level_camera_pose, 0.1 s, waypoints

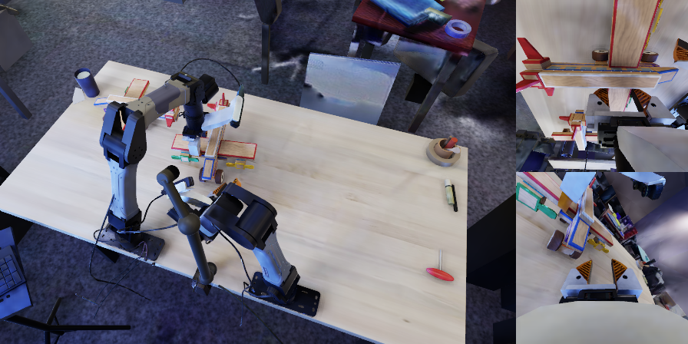R -86 966 555, 43 19 88, 66 -73 -16, 51. L -197 942 710, -1 100 -1, -14 -1 -99, 63. Camera 1037, 0 85 53, 100 0 0
R479741389543519588566427484051 L451735428499600499486499401063

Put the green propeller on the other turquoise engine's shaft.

R479742389543519588566427483052 L449741427496600495486495401022
